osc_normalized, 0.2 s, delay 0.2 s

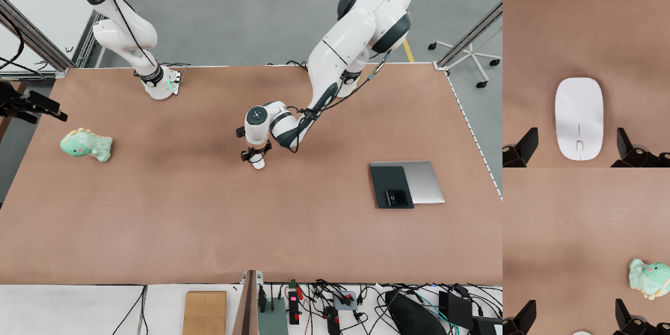R 512 -550 471, -7 6 -100, 3 -100 -6, 90. L 448 36 42, 0 0 -100, -43 90 0, 89. Camera 824 28 935, -34 -2 -94, 0 100 -2

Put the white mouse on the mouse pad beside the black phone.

[0.000, 0.000, 0.000, 0.000, 0.000, 0.000, -1.00, -0.004, -0.002, -0.087, 0.000, 0.000, 0.000, -1.00]
